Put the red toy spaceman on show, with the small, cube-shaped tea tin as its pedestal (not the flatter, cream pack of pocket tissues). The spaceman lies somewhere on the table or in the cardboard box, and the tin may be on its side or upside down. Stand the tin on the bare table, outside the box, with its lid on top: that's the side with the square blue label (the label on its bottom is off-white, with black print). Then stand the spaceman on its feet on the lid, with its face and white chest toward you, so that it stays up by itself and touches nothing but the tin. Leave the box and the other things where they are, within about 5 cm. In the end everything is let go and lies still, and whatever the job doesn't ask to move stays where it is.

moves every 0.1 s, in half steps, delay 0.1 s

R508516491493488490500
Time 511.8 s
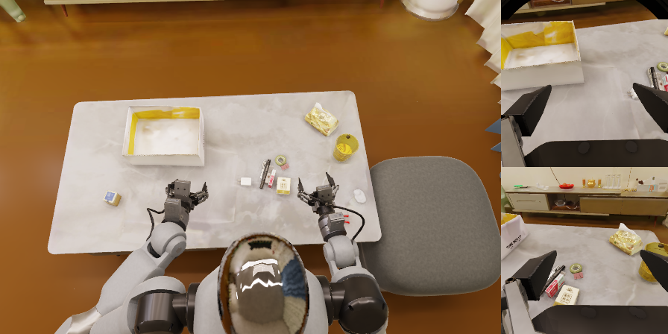C567 R553791367482527594598500519099e585766207 L447792361509557582599500488099e385758230

R514532483485476484500
R525536479482474478500
R525538479484474476500
R525538479485472478500
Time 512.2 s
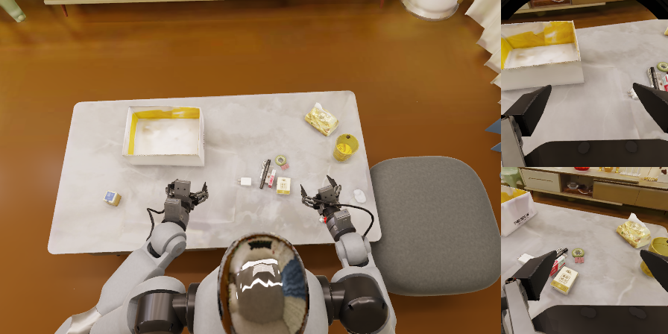C567 R554796364472537588594494533099e594763209 L447792361509557582599500488099e385758230

R526542478482472478500
R526542478482474478500
R523538481484474479500
R523540478482474478500
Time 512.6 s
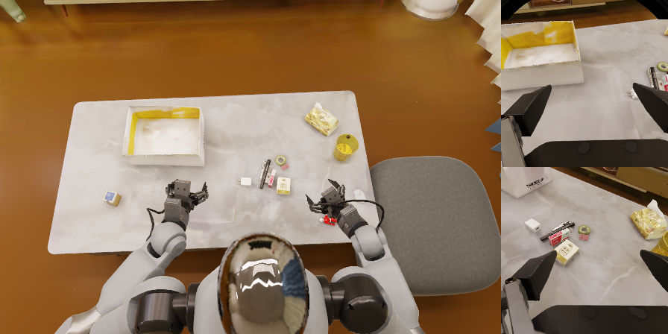C567 R558805359461554574582484555099e612754216 L447792361509557582599500488099e385758230

R525540479482472478500
R523538481484472479500e571448558
R528538482484474476500e566446564
R523542478482472478500
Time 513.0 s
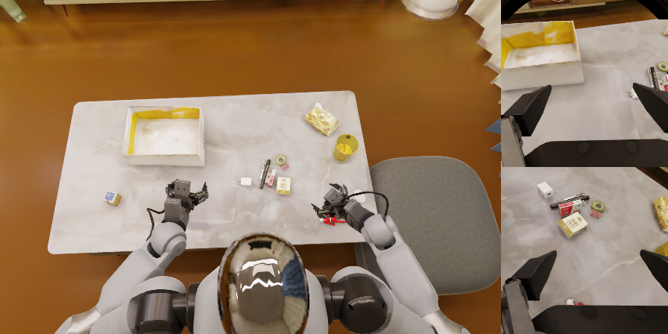C567 R562812355457569558567481572099e625745227 L447792361509557582599500488099e385758230

R519540480484472479500
R523540481482472478500
R520540478482472478500
R525540479482472478500
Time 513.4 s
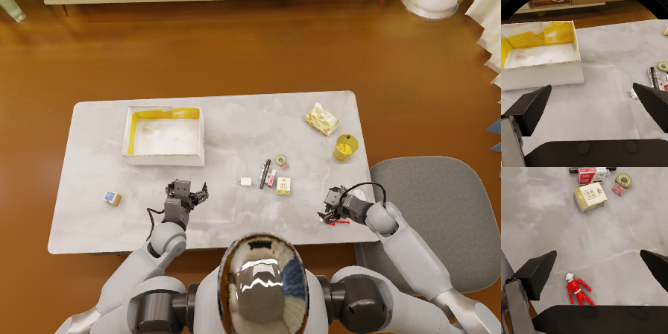C567 R566820350458581540547482586099e635736240 L447792361509557582599500488099e385758230

R522542477482472478500
R525540479484474479500
R520540478482474481500e506496561
R521536481484474479500e499510551
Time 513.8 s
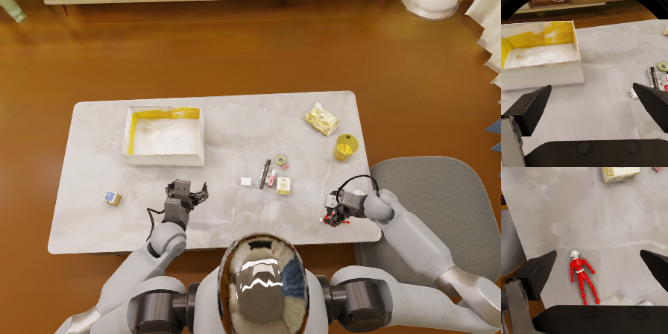C567 R570828345465591522526488596099e639731253 L447792361509557582599500488099e385758230

R516530485487478482500
R510524490490484488500
R505514494494492495500
R504510496496494496500
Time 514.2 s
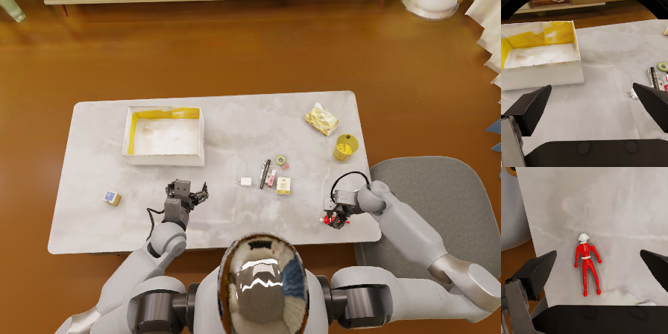C567 R573834342473596509511494599099e638734261 L447792361509557582599500488099e385758230

R507512493494492495500
R504514493494490495500
R505514494494490495500
R504512493494492495500
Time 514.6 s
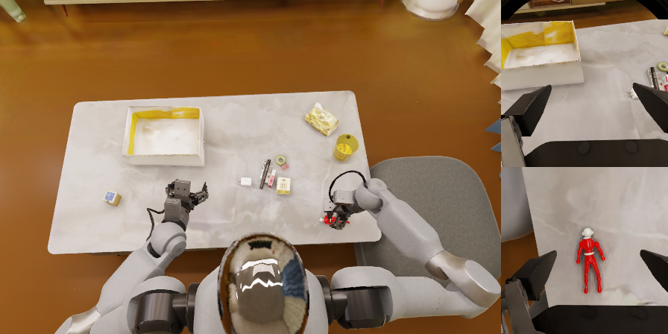C567 R575836341476597505506497600099e637736263 L447792361509557582599500488099e385758230

R505512494496492493500
R501508496496494496500
R499504499
hold
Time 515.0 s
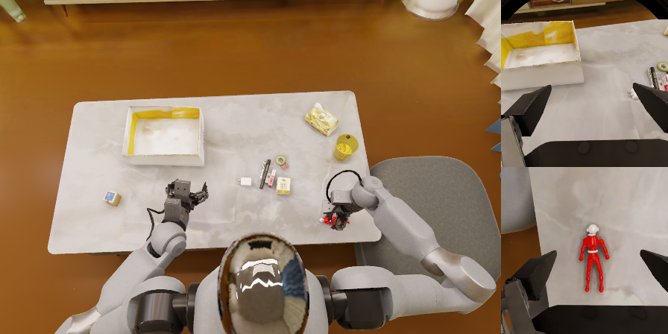C567 R576838339480598500501501600099e636738266 L447792361509557582599500488099e385758230

hold
hold
hold
R500520497501504499460
R500536494501508499460
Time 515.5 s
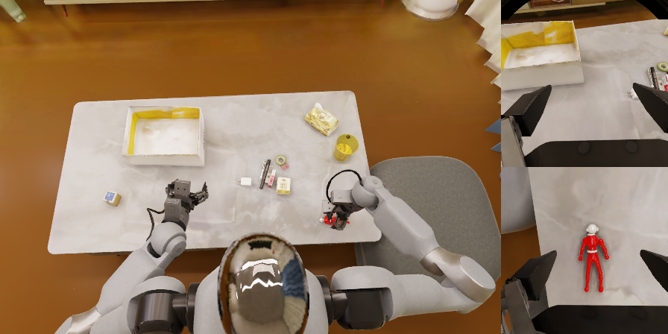C567 R576839340480598500501500600094e636739266 L447792361509557582599500488099e385758230

R500542489500508500466
R501524493500504500485
R501518496499502499495
R499520499
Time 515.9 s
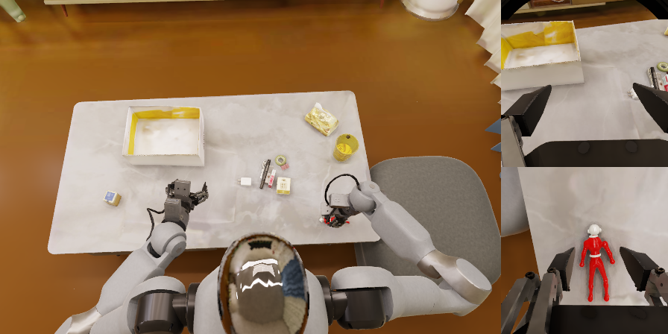C567 R576844339480598501504500600057e635741265 L447792361509557582599500488099e385758230

R499522499
R499518501
R499514501
R499514501
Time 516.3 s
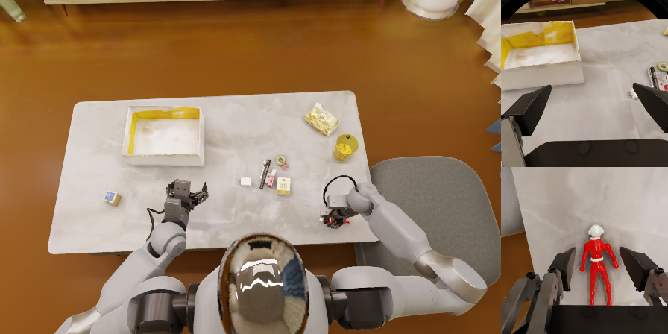C567 R575848338481598501505500600056e634744265 L447792361509557582599500488099e385758230

R499516501
R499512501
R499504501
Re496508493
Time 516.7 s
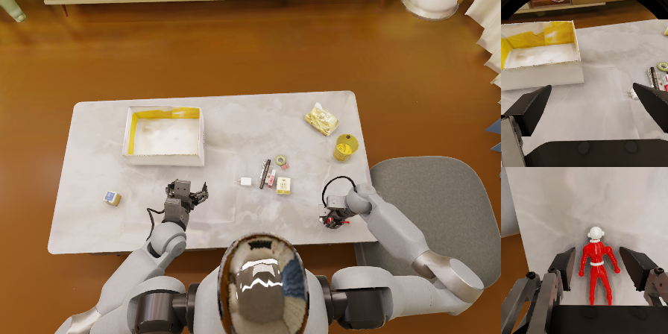C567 R575850339481598501505500600056e633745265 L447792361509557582599500488099e385758230

Re496508493
hold
R503502497
R503502497
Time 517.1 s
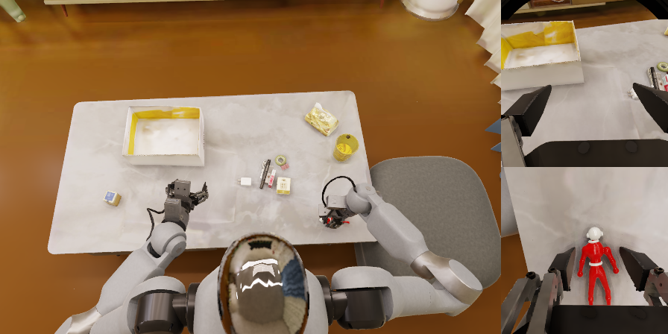C567 R575850339481598501505500600056e632746265 L447792361509557582599500488099e385758230

R501502499
R501502499
R501502499
R501502499
R501502499
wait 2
R501502499500500500494
R501502499500500500494
R501502496499500501488
R501504496499500501488
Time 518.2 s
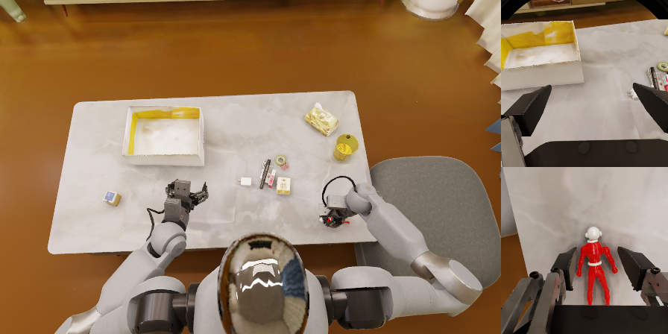C567 R575850340481598502505499600051e632746265 L447792361509557582599500488099e385758230

R501504493500500500488
R501504493499500499488
R501504490497500500488
R500504492497500500488
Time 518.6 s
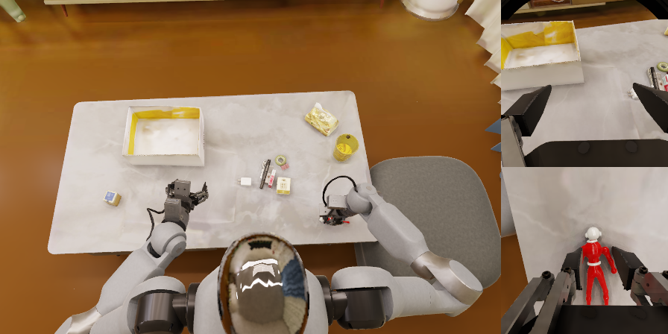C567 R575850340480598502505499600035e632746264 L447792361509557582599500488099e385758230

R500504492497500500488
R500504492499500499488
R501504493499500499494
R500504492499500499494
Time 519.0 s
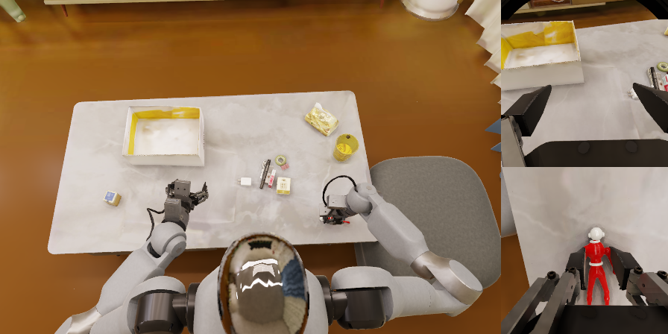C567 R575850340480598502505499600031e632746264 L447792361509557582599500488099e384757229

R496492493499500501494 L517508497507512496500
R491478495497498503504 L537516493511524491500
R486456500499496507500 L535530486510526493500e459436497
R481438512500496508500 L534526490511526491500e468448502
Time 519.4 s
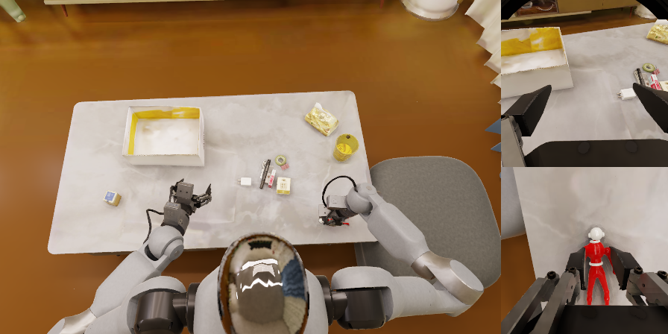C567 R573848338479598499504502600031e633745265 L453793360521550584597497477099e381751228

R462444514499494516500 L531528488510524493500
R441454516498492523500 L524526489508520494500
R440464518498492523500 L522524491507518496500
R440464518498492523500 L522522494507516496500
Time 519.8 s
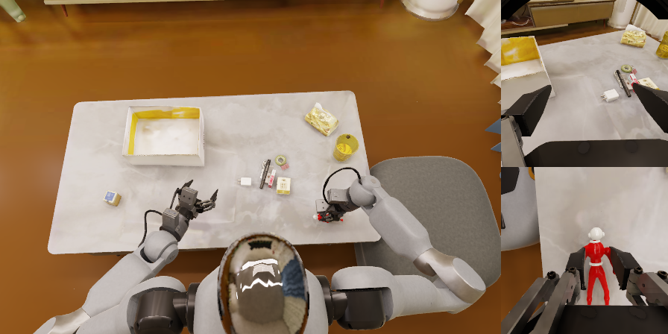C567 R566839339469595496500504600031e633744266 L459795359537542583592494462099e377745228

R437462518498492526500 L524522492508518494500
R440464518498492526500 L522518494508518494500
R443464517498494523500e491506530 L521520495507516496500
R440464518497494524500e493502534 L523518496508518494500
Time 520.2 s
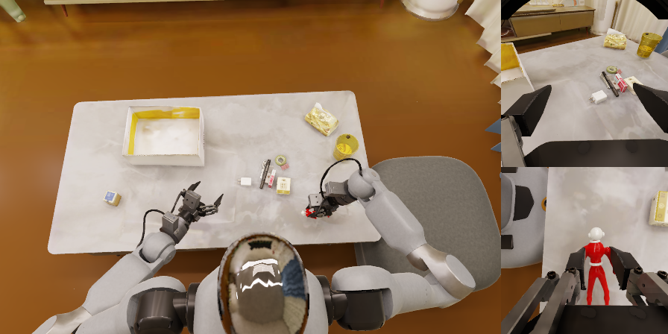C567 R551831341451587491492506600031e630750270 L466799357551535579585492448099e377745229

R444466516498490523500 L524518495508518494500
R442468515496490521500 L520520497508516494500
R435464513497492524500 L525518496508518494500
R438466513497492524500e487506534 L523520496508516494500
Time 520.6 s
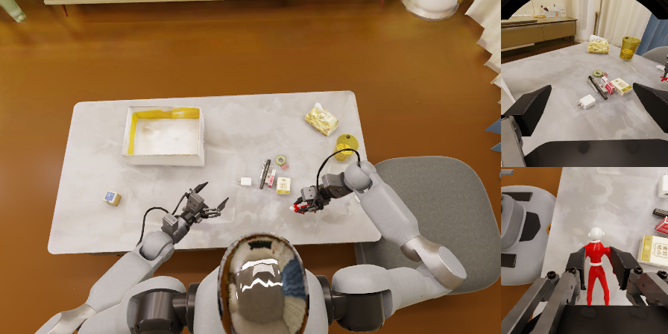C567 R541825343439578486485507599031e627752275 L471801356562527574578492438099e378748230

R441466513497492524500e490500540 L523518496508516494500
R444468516495492523500 L524522495508518494500
R442468512495492523500 L521518498508518494500
R441466513497492524500 L523520496508516494500
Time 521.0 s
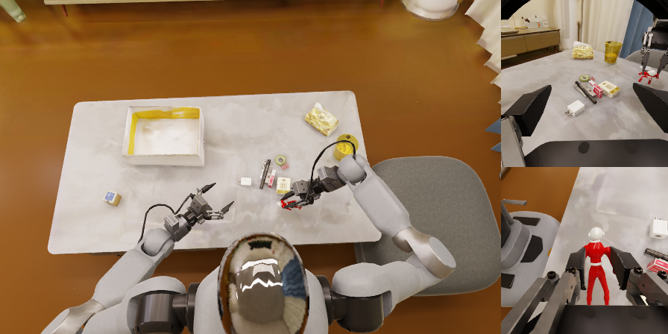C567 R526817346426564478477507597031e622755283 L478804354574518565567493426099e381754233

R438464513497492524500e479502543 L525518496508518494500
R440466515497492524500e483496547 L524520495508518494500
R444470513496492521500 L520518499508516494500
R442470512495492523500 L523520496508516494500
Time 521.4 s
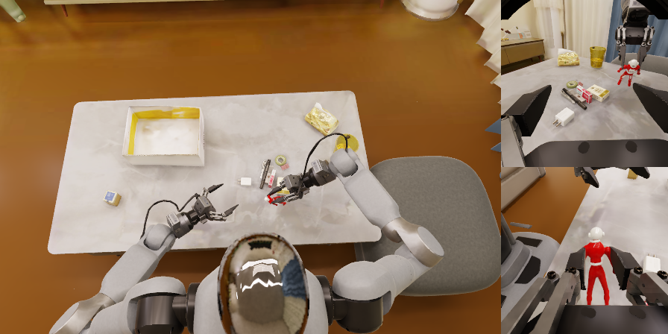C567 R513810348418549472470505595031e617757291 L483806353583510555556495417099e384760237

R445470512496492521500 L523518496508516494500
R466482510499496513500e491488533 L511514500503510497500
R473484508499498510500e500478533 L510512501503508497500
R479488505497496509500 L513508498506508497500
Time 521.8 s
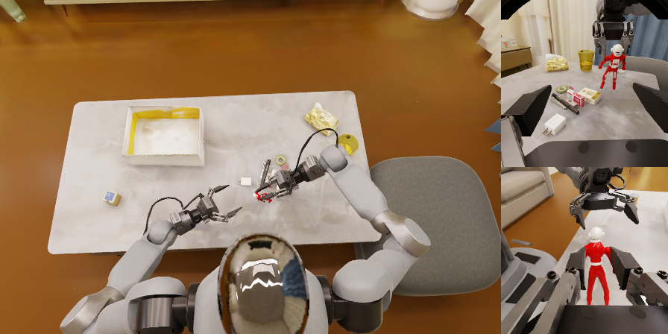C567 R504804349413537467465503594031e611760297 L487809352588505547547498412099e388765242

R473486505498496511500 L513510498503508497500
R476486505499496510500 L508510500501506499500
R483488506499498507500e499482527 L507506501503504497500
R486488506500498506500e507474528 L507504498501504499500
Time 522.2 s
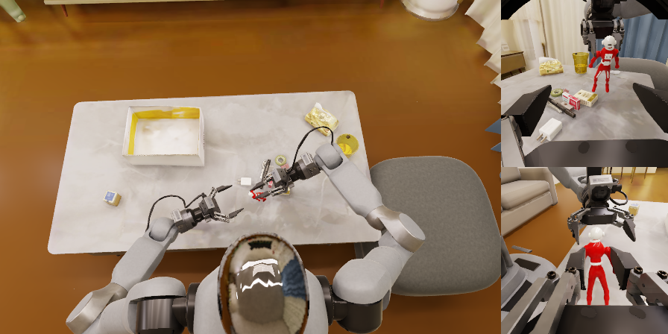C567 R499802350412530464463502593031e608760301 L490810351590502543543499410099e390768244

R492496503500498503500 L506504500501504499500
R490494505499498504500 L506502500e516516501
R486492503 L506506500501504499500e518518498
R487490505500500506500e501482520 L503506500
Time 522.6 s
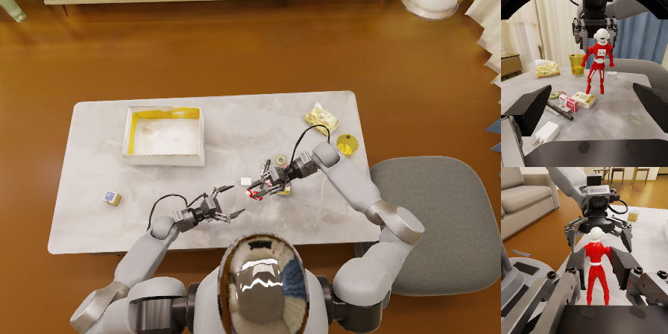C567 R497801350411528463461502592031e608757304 L491810351592501540540500408099e391769245

R493492504e506482517 L499504504
R504502501
hold
hold
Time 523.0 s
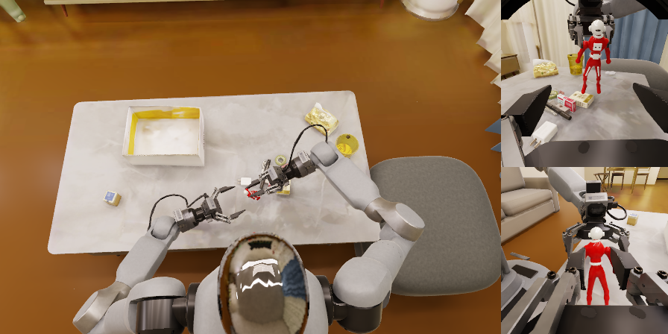C567 R495800351411525462461501592031e608755306 L492811350592500539539500408099e393771245

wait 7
L520500505499502499494
L538502509497504497494
L544502506494504497488
L523504499496502499488
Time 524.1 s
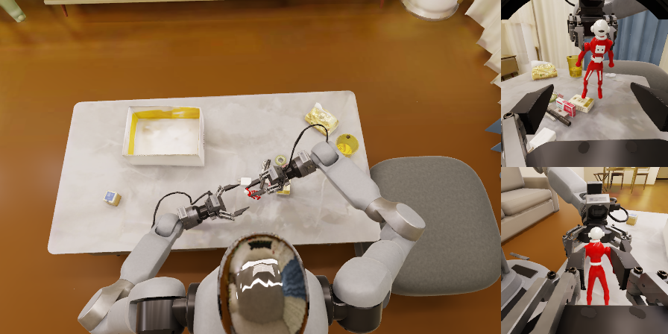C567 R495800351411525462461501592031e608755306 L496811352592500538538498408093e395773247

L517502502499502499488
L520502505500502500488
L521502504500502500488
L517502502499500501488
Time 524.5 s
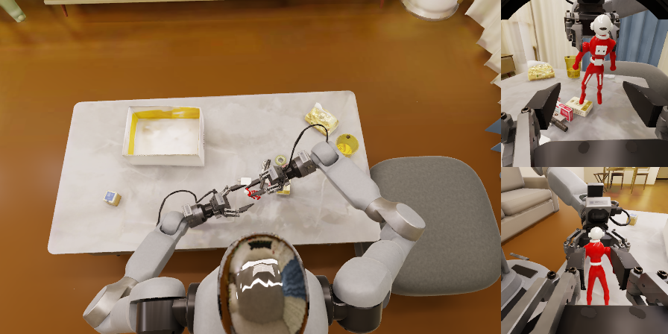C567 R495800351411525462461501592031e608755306 L500811354593499537537498407077e398775249

L517504502497500500488
L518498501499502499488
L517500502500502500489
L513504501500500500493
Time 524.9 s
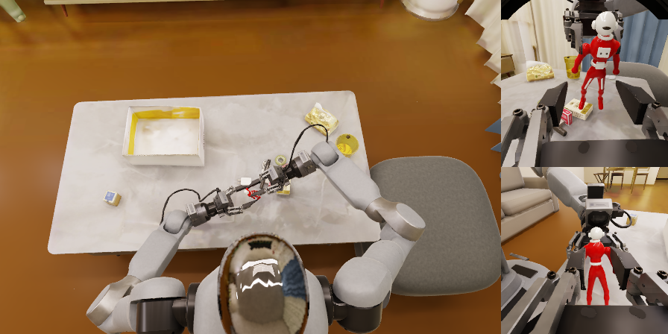C567 R495800351411525462461501592031e608755306 L503811355593500537537497407061e399776250

L507504498
L504504496
L503504494
L503502494
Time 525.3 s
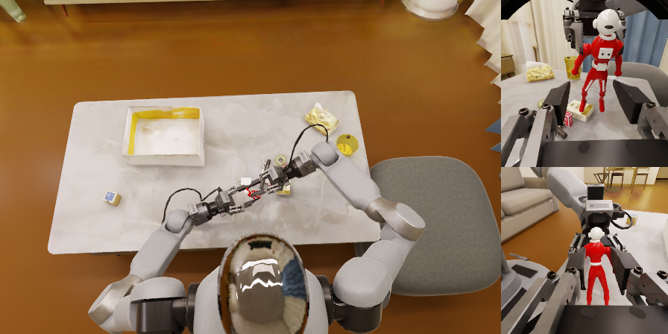C567 R495800351411525462461501592031e608755306 L504811355593499538538497407056e400777250

L503502494
L503502494
L503502494
L503502494
L501502496
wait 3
L500500497499500501494
L501500499499500501494
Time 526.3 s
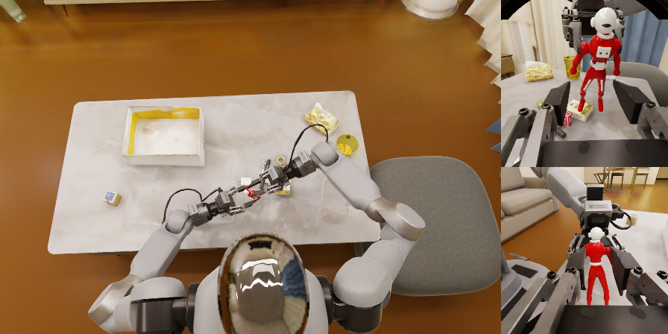C567 R495800351411525462461501592031e608755306 L504811355593499538537497407056e400777250

L500500500500500500488
L500500500500500500488
L500500500500500500488
L500500500500500500488
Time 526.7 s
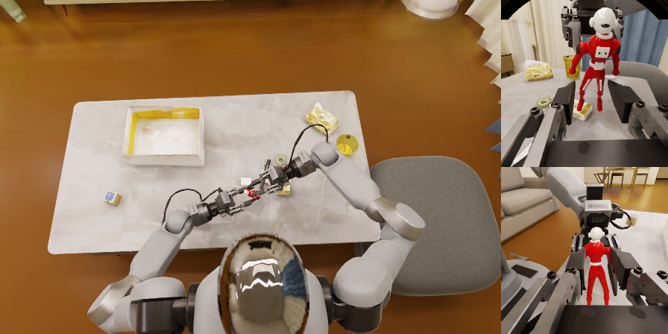C567 R495800351411525462461501592031e608755306 L504811355593500537537497407042e399776250

L500500500500500500488
L500500500500500500488
L500500500500500500488
L500500500500500500488
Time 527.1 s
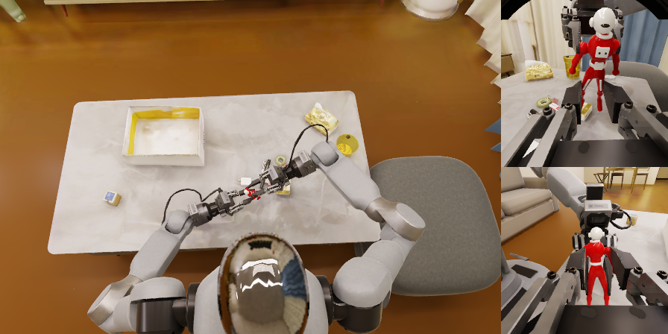C567 R495800351411525463461500592031e608755306 L504811355593500537537497407026e399776250

L500500500500500500488
L500500500500500500494
L500500500500500500494
L500500500500500500494
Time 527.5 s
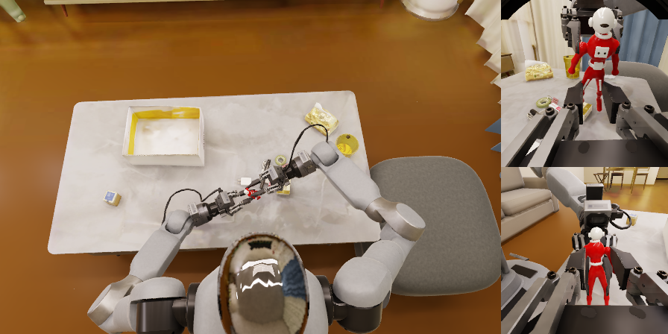C567 R495800351411525463461500592031e608755306 L504811355593500537537497407025e399776250

L500500500500500500504
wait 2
R500500500500498500535
R500500500500498500535
R499502501500500500527
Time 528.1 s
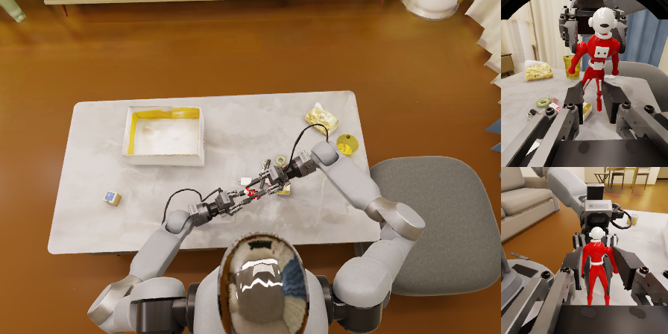C567 R496799351411525462461500592047e608755306 L504811355593500537537497407025e399776250

R497502500500500500509
hold
hold
hold
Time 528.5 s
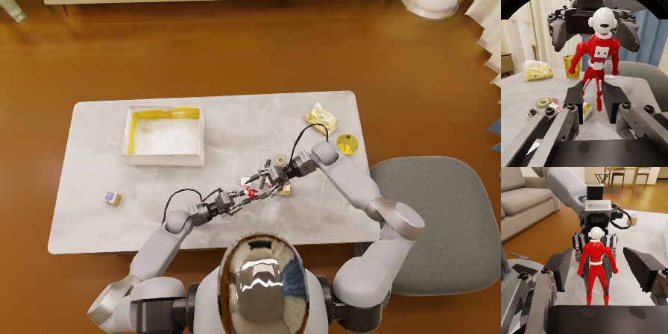C567 R495800351411525462461500592065e608755307 L504811355593500537537497407025e399776250

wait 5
R513496504500500500534
R524492509500500500534
R543486518500502500525 L484502502500496500500
R555482526500502500508e526464508 L468502502499490501500
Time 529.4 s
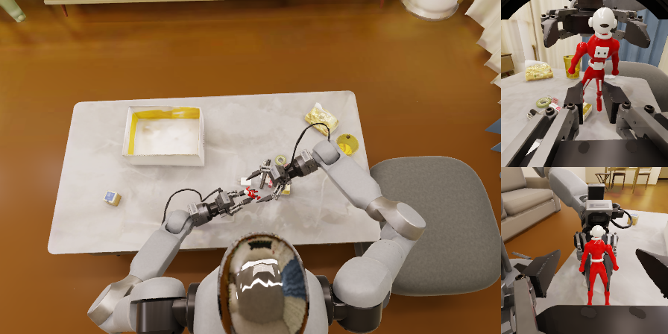C567 R498799352411525462460501592094e609754307 L504811355593500538538497407025e399776249

R555464526e533454509 L445502506496484502500
R550452520 L435500505494480503500
R529464510 L456500503496486502500
R510458504 L458498501496488502500
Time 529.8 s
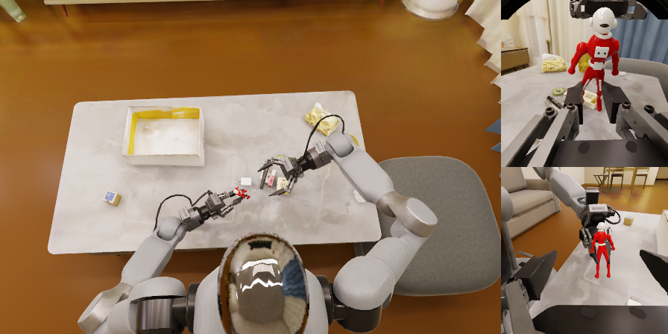C567 R508792356411525462461501592098e614747308 L493813355588503548548495412025e395772243

R501444499e526462502 L439498506496482502500
R503430503e528452505 L422502507494478503500
R504460498 L456500503496486502500
R501488496 L456498503497486503500
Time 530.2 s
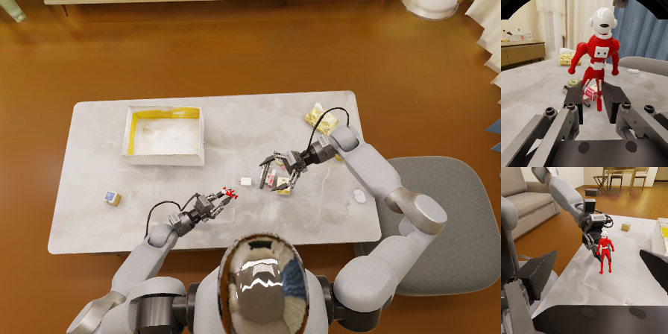C567 R508782357411525463462500592098e618741309 L482813356582506557557492419025e391768238

L439498506496482502500
Re507482504 L425502504494478503500
Re509476505 L456498503497486503500
L458498501496488502500
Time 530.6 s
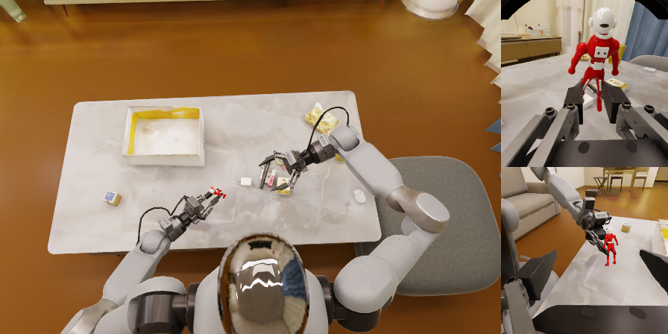C567 R508781357411525462461501592098e618739309 L470814357573510567568491427025e388762232

L439498506496482502500
L424504505494478503500
L455500502496486502500
Re506480505 L456498503497486503500
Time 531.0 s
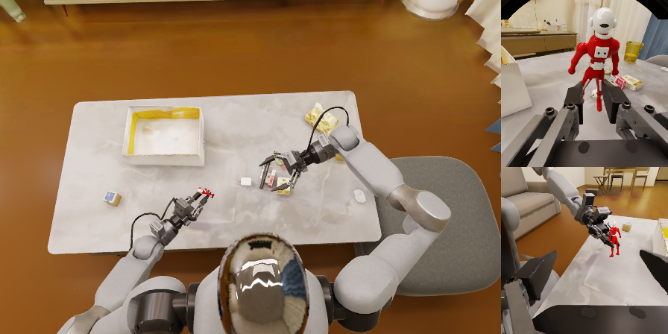C567 R508781356411525462461501592098e619738310 L459815358565514575576489436025e385758228

Re507476507 L439498506497482503500
L427502505494478503500
L453498503496486502500
L458498501496488502500
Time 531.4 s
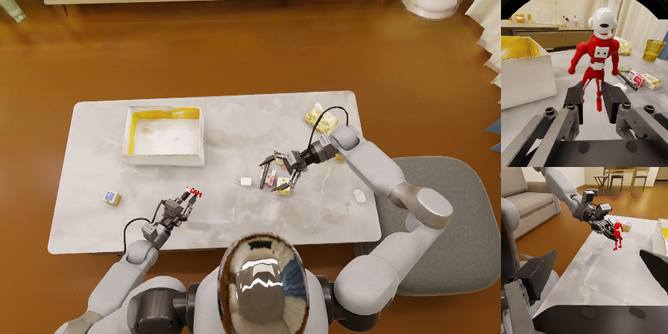C567 R509781356411525462461501592098e619735311 L447815359555517582584489447025e383753225

L438500505494482503500
Re504482504 L424502505494478503500
Re504480507 L456500503497486503500
L456500503497486503500
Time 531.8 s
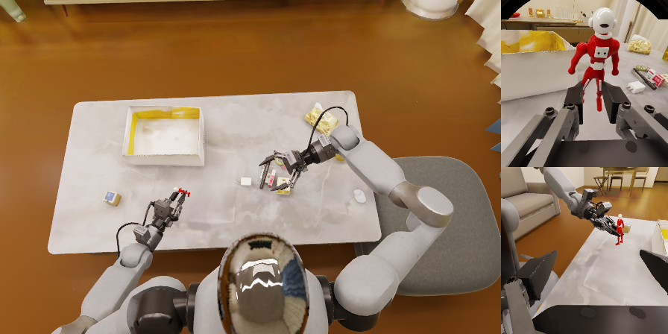C567 R508780357411525462461500592098e620733312 L435816359543522588590489458025e381748222

L441500505494482503500
L425502507494478503500
L455498504497488503500
Re504484504 L455500502496488502500
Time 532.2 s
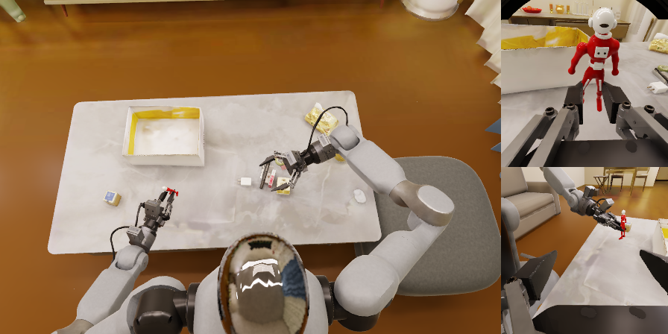C567 R509781356411525462461501592098e620732312 L424817360532525591595489470025e381746220

Re503480506 L438500505494480503500
L427502505494478503500
L456498503499488501500
L452500504497486503500
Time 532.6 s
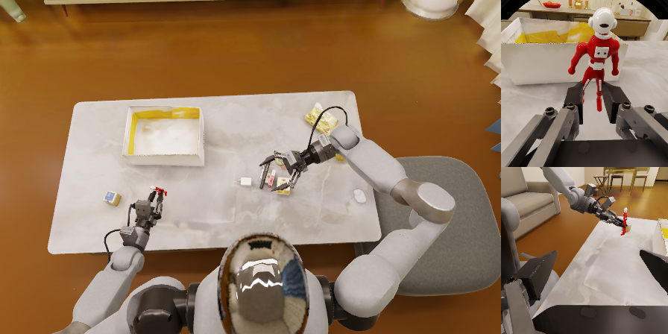C567 R509781356411525462461501592098e620730313 L412818361521529593598490482025e380744218

L434504504494480503500
L425500504494478503500e494488500
Re503484506 L455498504497488503500e494490503
Re503482506 L456500506497488503500
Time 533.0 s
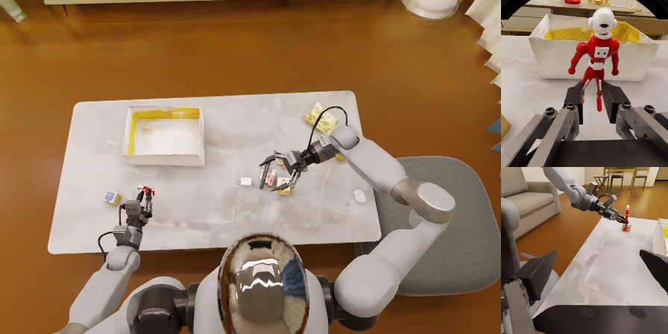C567 R508781356411525462461501592098e620730313 L399818361507533594600491495025e380742218

L436504504494480503500
L421500505494476503500
L453500503496486502500
L451502503496486502500
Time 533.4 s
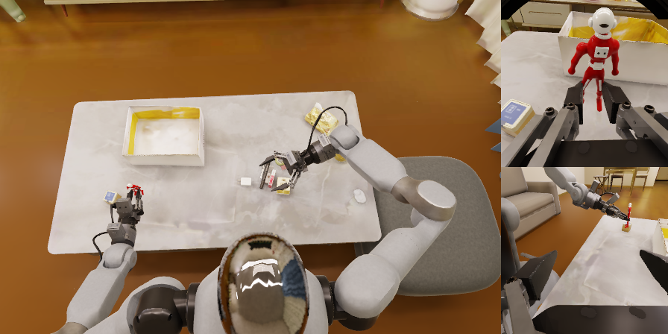C567 R509781356411525462461501592098e620728314 L388819362495537593599493508025e380742218

L434504504494480503500
Re502484504 L420500507496476504500
Re503482506 L452498504497486503500
L451500503496486502500
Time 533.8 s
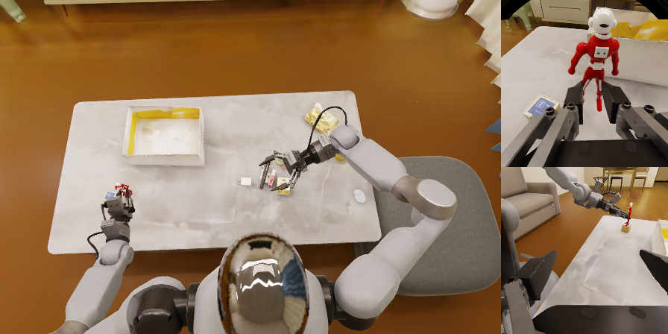C567 R508780357411525462461500592098e620727315 L377820362484540590598496520025e380743218

L438500505496482502500
L432496508497482503500
L446500505497484503500
L459506503497488503500
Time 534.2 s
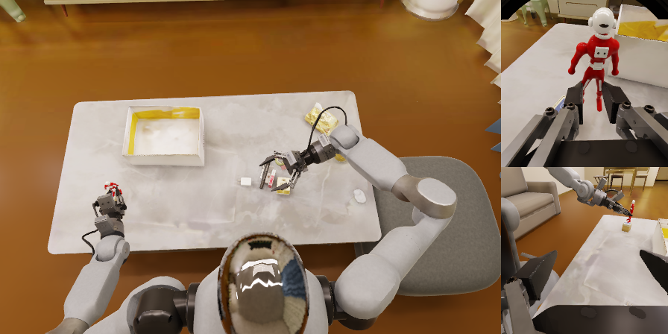C567 R509781356411525462461501592098e620726315 L366820363474542587595498530025e380744220

Re502486504 L470512502499490501500
Re502484504 L473516499497492500500
L479512499497494500500
L482506502
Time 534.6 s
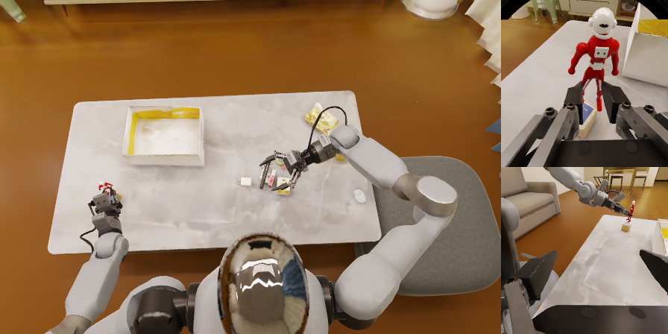C567 R509781357411525462461501592098e620724316 L359822363467544583593500537025e381747221

L484508502500496500500
L484510499500494500500
L484510499499494501500
L486508500
